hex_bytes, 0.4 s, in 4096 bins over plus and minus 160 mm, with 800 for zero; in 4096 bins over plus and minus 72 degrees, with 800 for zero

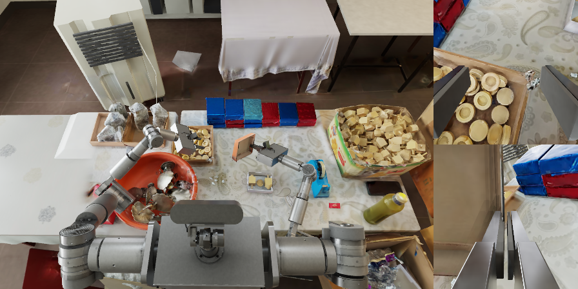R 157 1133 699, -75 27 60, 65 44 62, 1. L -111 1131 717, 68 70 22, 31 0 -95, 51. Camera 1306, -2 85 53, 100 2 0

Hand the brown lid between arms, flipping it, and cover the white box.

777B7B4DD6C0927809FFF80080080080080080060A
